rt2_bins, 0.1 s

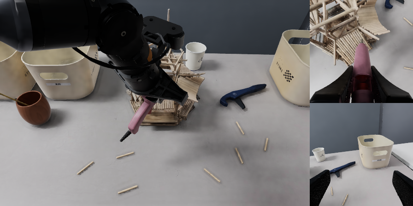R 178 -338 199, 97 -22 -10, -23 -97 -6, 100. L 301 0 173, 41 -24 -88, -57 -82 -5, 25. Camera -18 -2 463, 71 0 -71, 2 -100 1

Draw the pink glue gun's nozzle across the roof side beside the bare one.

0 128 128 128 128 128 128 0 128 127 128 128 128 129 255
